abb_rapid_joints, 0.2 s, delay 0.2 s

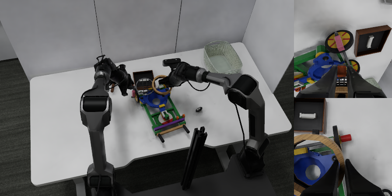R joints 39 111 -83 -24 46 52, 399 -68 129, 45 2 -89, -1 -100 -2, 8. L joints -9 112 -86 -31 56 -77, 415 120 139, 15 -47 -87, 97 -10 22, 13. Camera -433 230 1231, 57 -12 -81, -21 -98 0
T_ROB_R: MoveAbsJ [39.2,111.2,-82.9,-23.6,45.9,52.2], vmax, fine, tool0;
T_ROB_R: g_MoveTo 8.2;
T_ROB_L: MoveAbsJ [-8.6,111.9,-86.5,-30.7,56.2,-77.2], vmax, fine, tool0;
T_ROB_L: g_MoveTo 13.1;

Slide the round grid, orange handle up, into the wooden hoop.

T_ROB_R: MoveAbsJ [40.5,112.7,-85.3,-23.8,47.3,53.4], vmax, fine, tool0;
T_ROB_R: g_MoveTo 0.0;
T_ROB_L: MoveAbsJ [-10.3,112.1,-86.6,-30.9,55.4,-78.6], vmax, fine, tool0;
T_ROB_L: g_MoveTo 0.0;
